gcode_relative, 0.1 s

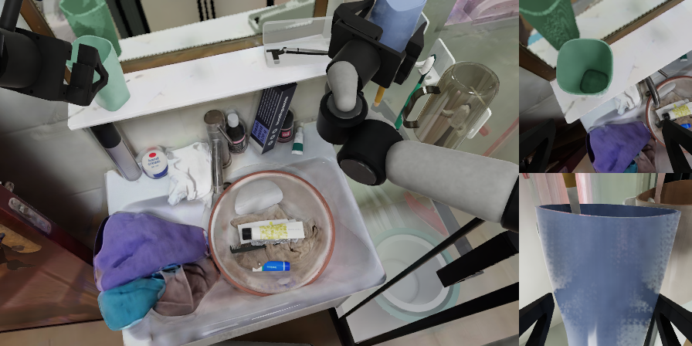R 548 -217 597, 81 -58 8, 58 81 4, 80. L 428 222 602, 62 -9 -78, -22 -97 -7, 88. Camera 90 -44 954, 48 3 -88, 4 -100 -1

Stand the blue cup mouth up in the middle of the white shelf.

T1 G91 G1 X0.0 Y0.0 Z0.0 A0.0 B0.0 C0.0 S79.9
T2 G91 G1 X0.0 Y0.3 Z0.3 A0.0 B0.0 C0.0 S88.3
